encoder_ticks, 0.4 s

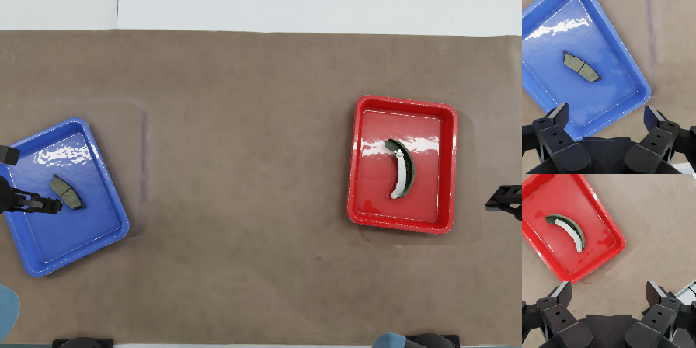R joints -204 -116 115 -90 -90 19, 336 -414 315, 2 -1 -100, -67 -74 0, 85. L joints -199 -105 122 -106 -91 -9, 383 416 216, -2 0 -100, -18 -98 1, 85. Camera 342 -5 849, 14 -1 -99, -1 -100 1
-268,726,3356,1026,1021,2260,85,-219,853,3439,839,1016,1948,85

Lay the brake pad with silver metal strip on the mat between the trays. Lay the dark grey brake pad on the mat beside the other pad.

-268,726,3356,1026,1021,2260,85,-145,1018,3514,594,1021,1585,85
